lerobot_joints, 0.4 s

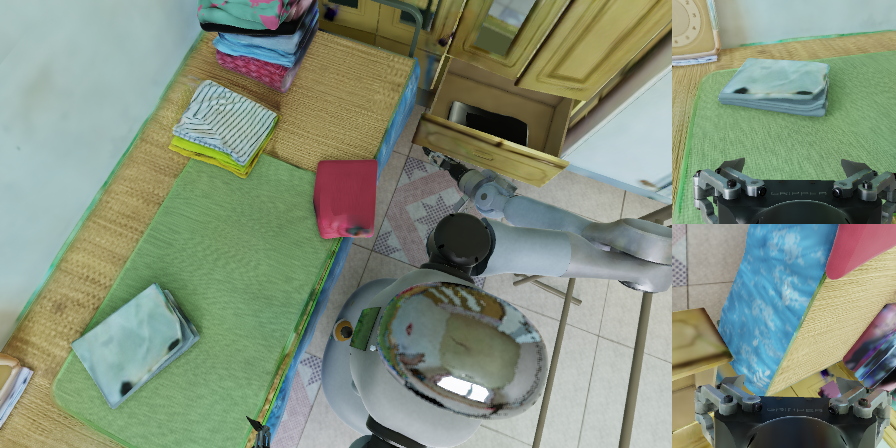R joints -150 74 70 122 -70 -14 0, 75 -615 137, 61 -59 -53, 77 29 57, 99. L joints 111 -77 -73 -137 -19 34 39, 303 335 180, 79 -20 -58, -26 -97 -2, 103. Camera 144 50 1233, 11 -28 -95, -93 -37 0
{"right_j1.pos": -150.1, "right_j2.pos": 73.7, "right_j3.pos": 70.3, "right_j4.pos": 122.1, "right_j5.pos": -70.3, "right_j6.pos": -14.1, "right_j7.pos": 0.5, "right_grip.pos": 95, "left_j1.pos": 111.3, "left_j2.pos": -77.0, "left_j3.pos": -73.1, "left_j4.pos": -136.7, "left_j5.pos": -18.7, "left_j6.pos": 34.1, "left_j7.pos": 38.6, "left_grip.pos": 100}

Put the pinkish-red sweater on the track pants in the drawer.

{"right_j1.pos": -150.6, "right_j2.pos": 75.2, "right_j3.pos": 64.3, "right_j4.pos": 124.6, "right_j5.pos": -68.1, "right_j6.pos": -16.1, "right_j7.pos": 7.0, "right_grip.pos": 96, "left_j1.pos": 111.3, "left_j2.pos": -77.0, "left_j3.pos": -73.1, "left_j4.pos": -136.7, "left_j5.pos": -18.7, "left_j6.pos": 34.1, "left_j7.pos": 38.6, "left_grip.pos": 100}
